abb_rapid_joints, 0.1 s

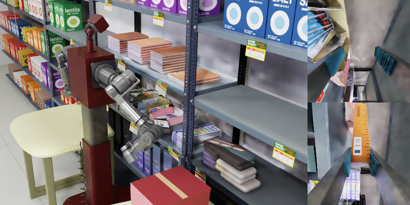R joints 121 -44 -40 99 -83 -94 -135, 287 -272 75, 95 32 -4, 3 2 100, 27. L joints 73 72 148 103 60 -43 9, 396 119 136, 96 -29 0, 0 1 100, 61. Camera -848 -1966 1091, 50 78 -38, 84 -54 0
T_ROB_R: MoveAbsJ [121.4,-43.9,-40.3,98.7,-82.8,-94.0,-134.8], vmax, fine, tool0;
T_ROB_R: g_MoveTo 27.1;
T_ROB_L: MoveAbsJ [73.4,72.3,147.9,102.7,59.6,-42.6,8.9], vmax, fine, tool0;
T_ROB_L: g_MoveTo 61.2;

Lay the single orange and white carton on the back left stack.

T_ROB_R: MoveAbsJ [121.9,-42.6,-40.1,101.8,-83.6,-93.9,-136.6], vmax, fine, tool0;
T_ROB_R: g_MoveTo 22.6;
T_ROB_L: g_MoveTo 61.1;
